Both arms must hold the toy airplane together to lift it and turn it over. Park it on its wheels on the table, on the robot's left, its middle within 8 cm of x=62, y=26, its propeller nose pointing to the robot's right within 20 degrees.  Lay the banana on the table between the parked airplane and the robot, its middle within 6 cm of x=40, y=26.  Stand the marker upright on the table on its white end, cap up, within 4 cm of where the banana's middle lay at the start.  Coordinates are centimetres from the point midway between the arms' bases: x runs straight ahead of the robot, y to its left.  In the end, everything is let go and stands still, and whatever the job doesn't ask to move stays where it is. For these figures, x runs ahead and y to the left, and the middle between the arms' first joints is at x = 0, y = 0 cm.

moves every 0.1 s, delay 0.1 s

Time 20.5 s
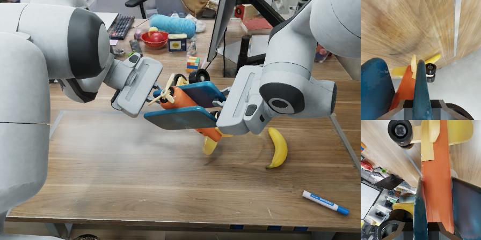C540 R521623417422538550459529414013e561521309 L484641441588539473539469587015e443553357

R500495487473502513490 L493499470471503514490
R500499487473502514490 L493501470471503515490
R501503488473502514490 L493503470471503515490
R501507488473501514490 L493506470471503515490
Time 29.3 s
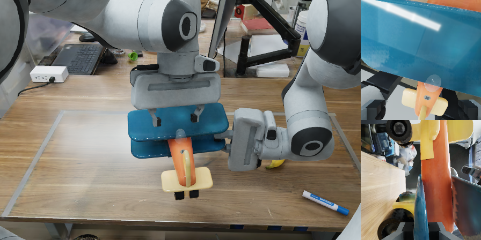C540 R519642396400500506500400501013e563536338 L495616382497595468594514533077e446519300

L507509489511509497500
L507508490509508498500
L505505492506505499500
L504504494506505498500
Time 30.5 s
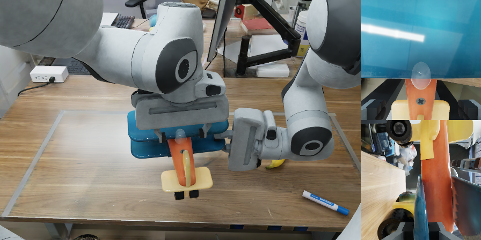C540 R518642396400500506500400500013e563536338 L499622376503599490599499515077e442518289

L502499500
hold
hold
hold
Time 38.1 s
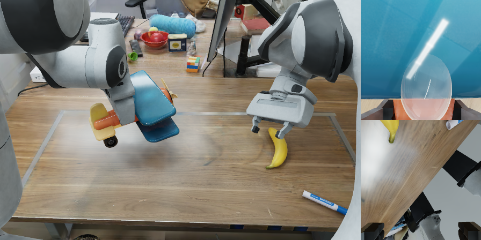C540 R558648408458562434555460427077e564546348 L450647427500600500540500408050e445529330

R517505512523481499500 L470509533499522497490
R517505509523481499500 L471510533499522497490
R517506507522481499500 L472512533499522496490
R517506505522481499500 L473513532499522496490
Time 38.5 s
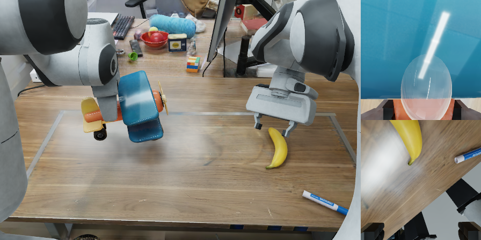C540 R562650412470575440568472432077e562544346 L443650434499600501522501402050e443532336

R516506504522480499500 L474516531499520496490
R516506504522480499500 L475518529498518496490
R516506503522481499500 L478522526498512496490
R516505503522481499500 L481525523498508496490
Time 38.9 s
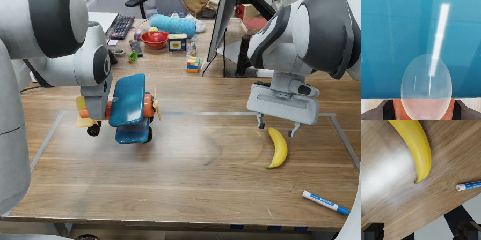C540 R568654416484587454582485445077e561540342 L435656443500600501501501400050e440539344

R512502499516487499500 L487518516498505496490
R512502499516486499500 L492517512499503496490
R513503501518485499500 L495515509499502496490
R515505503521482499500 L496512507500502496490
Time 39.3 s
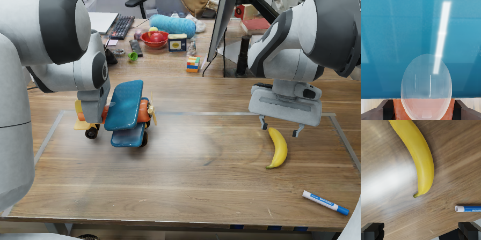C540 R571656418492594467590492457077e561537339 L432663446500600499499499400050e439544350

R515505502520482499500 L496509506500502496490
R511502498515487500500 L496505505500502497490
R510500498513489500500 L495503504500501497490
R510499499513490500500 L495503504500501497490
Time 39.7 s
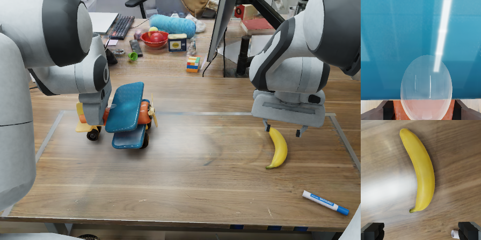C540 R575658420497598481596497471077e562535336 L433664447500600499498499400050e439545351

R511499500513489499500 L495504504500501497490
R511500499512491499500 L495504504500501497490
R511500498512491500500 L495504504500501497490
R511500499512491500500 L495504503500501497490
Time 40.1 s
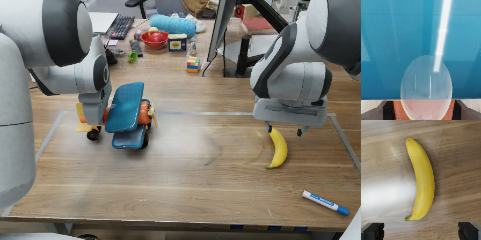C540 R576660421499600490598499480077e562534336 L433664447500600499498500400050e439546351

R509498497510493500500 L496503503
R507496496507496500500 L498502502
R505495495505499500500
R504494496504500501500 L503500499
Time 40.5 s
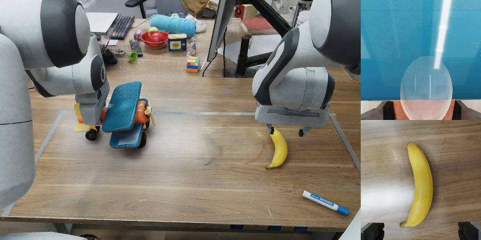C540 R578661422500600497599499487077e563534335 L430665448502600500498500400050e437547352

R504494496503500501500 L504500498
R504495496503500501500 L503500498
R504495496 L503500498
R502497497 L502500498
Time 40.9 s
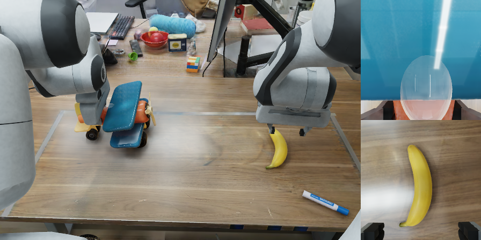C540 R579660421500600499599500487077e563533334 L431665448503600500497500400050e437547352

R500498498 L502500498
L501500498
L501500498
R499502501 L500500498
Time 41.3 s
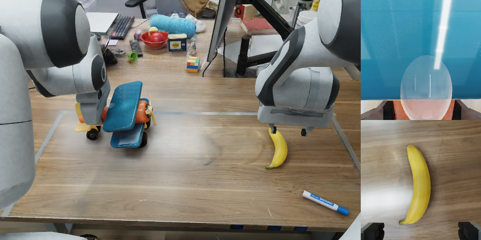C540 R579659420500600500599500487077e564532333 L431665448503600500497500400050e437547352

R500502501 L500500498
R500502501 L500500498
R500502501 L500500498
R500502502 L500500498
R500502502 L500500498
R500502502 L499500498
R500502502
R500502502
R500502502
R500501502
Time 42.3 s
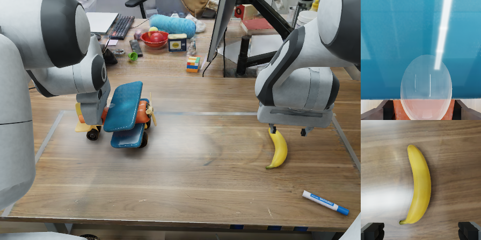C540 R579659420500600500599500487077e564532333 L432665448503600500497500400050e437547352

R500501502
R500501502
R500501502
R500500502
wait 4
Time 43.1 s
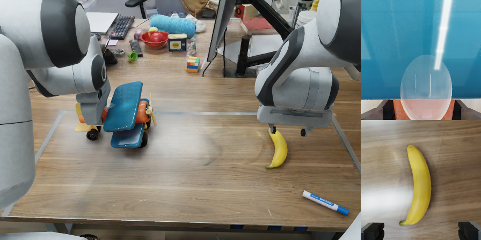C540 R579659421500600500599500487077e564532333 L432665448503600499497500400050e437547352

hold
hold
R501505505 L500500499500500500529
R502509511 L500500499500500500529
R503520519 L500500499500500500528
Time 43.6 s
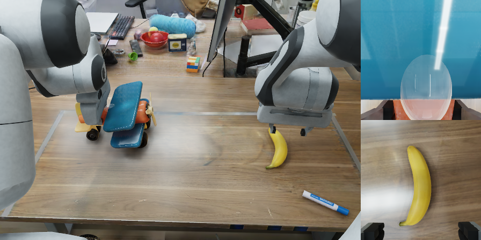C540 R579660422500600500599500487077e563534335 L431666447503600499497499400070e437547352

R505530525500499499500 L500498502501500500507
R505541524 L500488505
R505547521 L500480505
R503549514 L498467504
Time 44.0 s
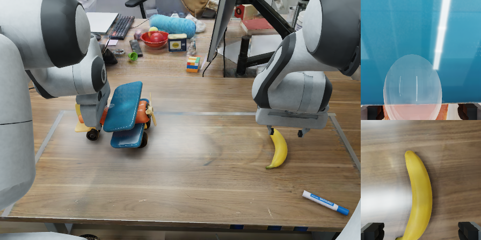C540 R580669427501600500599499488077e563540342 L432665447503600499497499400076e438545351

R502547510 L496458501
R501537507 L489453497
R501528505 L483453493
R501515505 L475458488
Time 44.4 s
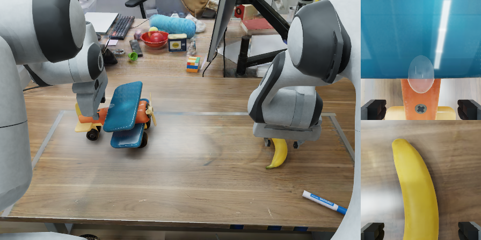C540 R580682429501600499599499488077e563548349 L430655447503600499498499400076e437542347

R500506504 L469464484
R500500504 L464469481
R500497503 L462472480
R500497502 L461474480
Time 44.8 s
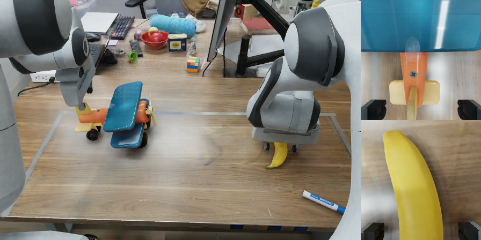C540 R581685429501600499599499488077e563550352 L421644444503600499498499400076e435536341

R500498501 L462475480
R500498501500499501460 L462476480
R500498501500499501460 L462476480
R500498501500500501460 L461477480
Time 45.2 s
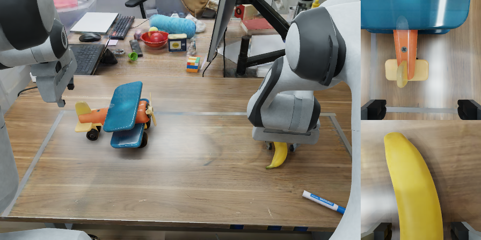C540 R581685430501600500599499488050e563550352 L409637439503600499498499400076e432532335

R500498500500500501461 L461478481
R499498499500500500466 L472484486e487493485
R499498499500500500466 L476486488e487495487
R499498499500500500466 L479488489
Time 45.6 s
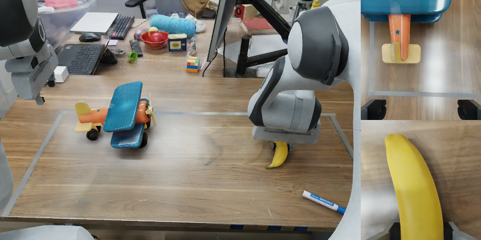C540 R581685430500600500599500488035e564550352 L398631434504600499498499400076e430530331

R499498499 L479489490
R500498499 L481490491
R500498499 L484491493
R500498499 L486491494
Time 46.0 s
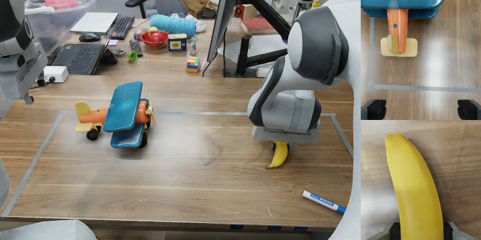C540 R581685430500600500599500488035e564550352 L393629431505600500499500400076e427529329

R500498499 L488492494
R500498499 L488493495
R500499498 L488493495
R500499498 L487493495
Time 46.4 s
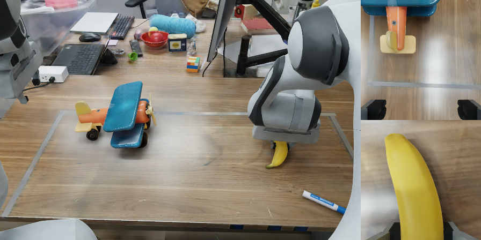C540 R581684430500600500599500488035e564550352 L390627430505600500499500400076e427528328

R500500498 L488494495e491499493
R500500498 L490494496e490499493
R500500498 L491494497
R500500498 L493495498
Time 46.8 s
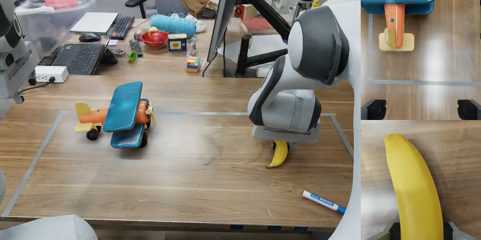C540 R581684430500600500599500488035e564550352 L388626429505600500498500400076e425528327

R500500498 L495495499
R500500498 L497496500
L497496500
L497496500
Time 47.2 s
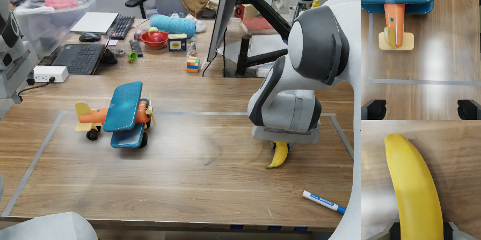C540 R581685430500600500599500488035e564550351 L387626429505600500497500400076e424528326

L497496500
L497497500
L498498500
hold
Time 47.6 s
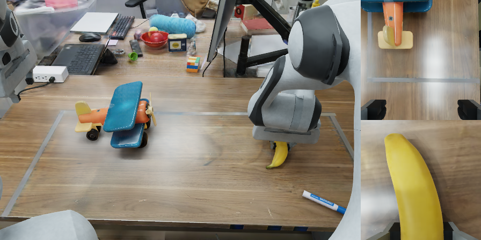C540 R581684430500600500599500488035e564550351 L386625428503600500497500400076e424528325

hold
hold
hold
hold
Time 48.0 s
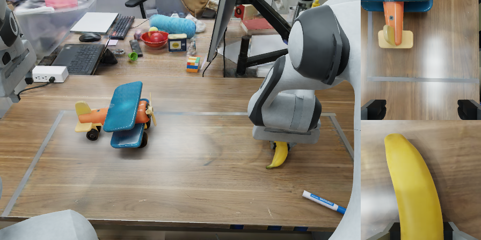C540 R581684430500600500599500488035e564550351 L386625428503600499497500400076e424528325

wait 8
R498494499
R496487498
R488478492
R480470487500499500490
R471469481500497500490
R465471477500496500490
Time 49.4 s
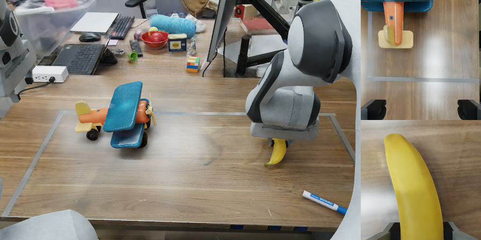C540 R576678428499600500600501491035e562545347 L386625428503600499498500400076e424528325

R462476474499495499490
R462481473499494499490
R462484474499494498490
R463486475500494498490
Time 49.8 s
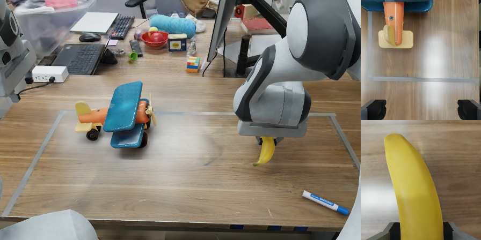C540 R564673422499600500600501496035e558539341 L386625428503600500498500400076e424528325

R462488477500494498490
R462489478501493498490
R461490479501493499490
R460491480501493499490
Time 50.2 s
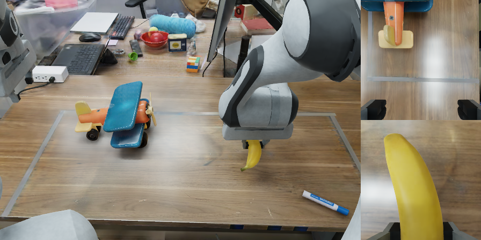C540 R550669415499600498600501505035e554535335 L386625428503600499498500400076e424528325

R459492481502493499490
R458492482502494499490
R457493482502494499490
R457493483502493499490
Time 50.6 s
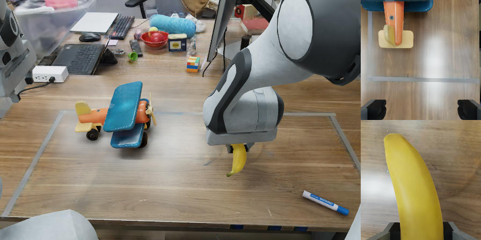C540 R537667409499600498599501513035e550533331 L386625429503600499498500400076e424528326

R457494484502493499490
R457494484502493499490
R457495485502493500490
R457495485502493500490
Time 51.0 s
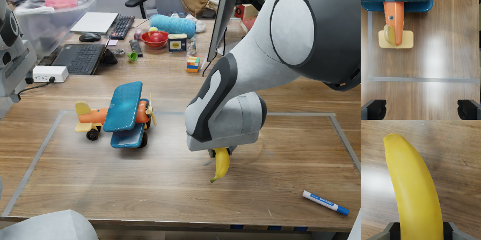C540 R523666404500600498598501521035e547532328 L387625429503600499497500400076e424528326

R457496486502493499490
R456496487502494499490
R455496488502494499490
R454497489502493500490
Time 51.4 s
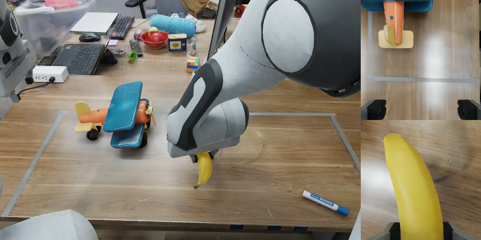C540 R511666400500600498596501528035e543532326 L386625429503600499497500400076e424528326

R453497492502493500490
R452498494502493499490
R451500496502494499490
R450502496501494499490
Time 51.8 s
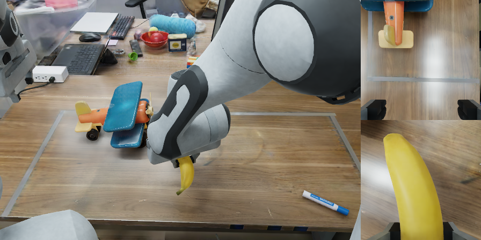C540 R498664395499600499594501535035e540532324 L386625429503600499497499400076e424528326

R449506498501496499490
R449509500
R448512501
R447513502
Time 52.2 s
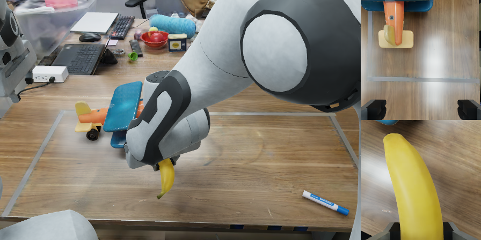C540 R484663391499600500592501540035e535533324 L386625429503600499497499400076e424528326

R447515503
R446516503
R447519505
R447521506e473531519
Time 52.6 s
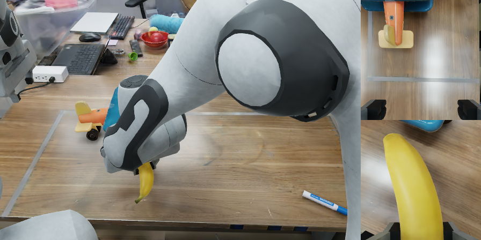C540 R468666389499600500592501540035e528538325 L386625429503600499497499400076e424528326

R448525507
R451528508
R463524510
R468525510
